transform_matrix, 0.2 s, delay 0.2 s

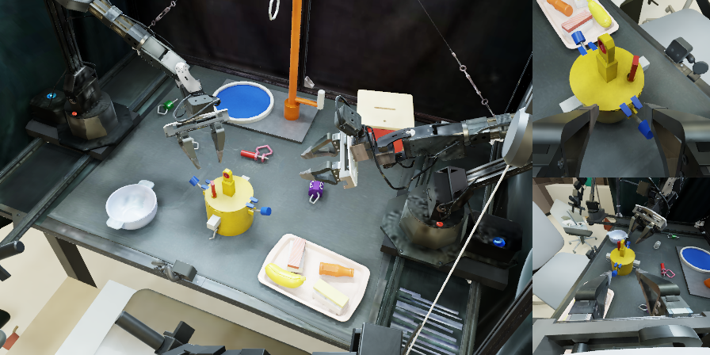R -82 -186 212, -26 89 -37, 96 28 0, 45. L -92 46 142, -51 -53 -68, -76 65 7, 47. Camera -772 -386 948, 62 26 -74, 39 -92 0
right matrix: -0.106 0.960 -0.258 -0.082 0.353 0.279 0.893 -0.186 0.930 0.004 -0.369 0.212; gripper: 0.045
left matrix: -0.400 -0.761 -0.511 -0.092 -0.550 0.646 -0.530 0.046 0.733 0.069 -0.677 0.142; gripper: 0.047

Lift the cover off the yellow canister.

right matrix: -0.111 0.960 -0.255 -0.081 0.360 0.278 0.891 -0.185 0.926 0.007 -0.376 0.217; gripper: 0.046
left matrix: -0.444 -0.326 -0.835 -0.074 -0.224 0.942 -0.248 0.004 0.867 0.077 -0.491 0.159; gripper: 0.048
